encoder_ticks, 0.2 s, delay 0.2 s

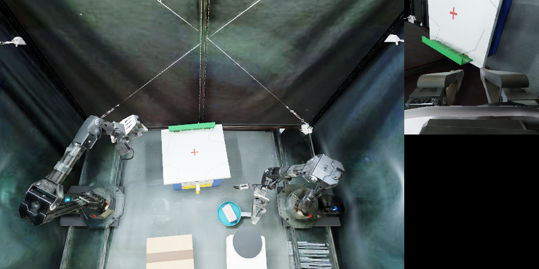R joints -37 5 64 -104 -83 111, -82 -226 121, -88 42 -21, -19 10 98, 37. L joints 65 -25 20 150 -70 -39, 253 249 301, 19 -61 -77, -25 73 -64, 23. Camera -223 18 1238, 45 -2 -90, 0 -100 2
1626,2103,2775,863,1106,3308,37,2789,1768,2272,3757,1254,1607,23

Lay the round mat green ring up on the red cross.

1625,2100,2782,859,1102,3298,35,2786,1769,2266,3753,1260,1607,24
